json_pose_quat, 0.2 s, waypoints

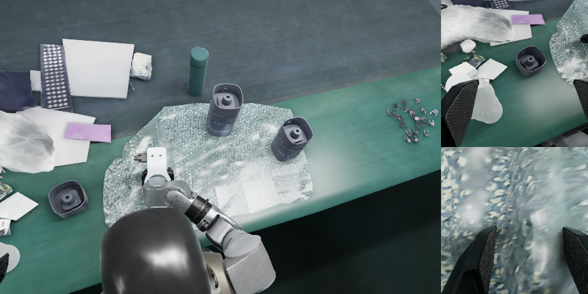R 325 -52 19, 61 -14 -78, -22 -98 1, 52. L 162 283 272, 76 -29 -58, -35 -94 1, 82. Camera 2 -4 865, 37 -26 -89, -32 -94 14
{"right": {"position": [0.325, -0.052, 0.019], "rotation": [0.040, 0.938, -0.104, 0.328], "gripper": 0.052}, "left": {"position": [0.162, 0.283, 0.272], "rotation": [0.083, 0.876, -0.157, 0.448], "gripper": 0.082}}

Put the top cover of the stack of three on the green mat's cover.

{}
